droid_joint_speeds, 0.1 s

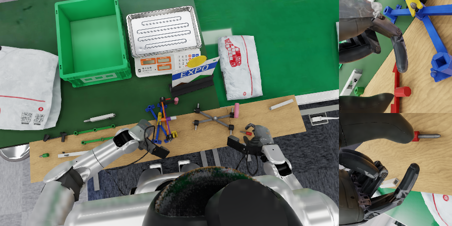R joints 30 -28 3 -113 59 15 15, 229 -351 61, 7 4 -100, 91 -41 5, 29, tips 67 137 107, 68 145 132, 26 100 80, 23 99 84, 8 124 87. L joints -34 15 -70 -87 -39 -53 25, 258 111 41, -18 32 -93, -71 61 35, 26, tips 40 -133 112, 23 -138 146, -11 -109 87, -17 -111 85, -26 -133 88. Camera 155 10 1008, 22 -3 -98, -13 -99 0

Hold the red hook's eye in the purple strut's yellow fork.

[0.02, -0.09, -0.15, 0.19, -0.14, -0.05, -0.15, 0.74, 0.000, 0.000, 0.000, 0.000, 0.000, 0.000, 0.000, 0.000, 0.000, 0.000, 0.000, 0.000, 0.000, 0.000, 0.000, 0.16, -0.06, 0.27, -0.03, -0.56, -0.24, -0.30, 0.77, 0.000, 0.000, 0.000, 0.000, 0.000, 0.000, 0.000, 0.000, 0.000, 0.000, 0.000, 0.000, 0.000, 0.000, 0.000]
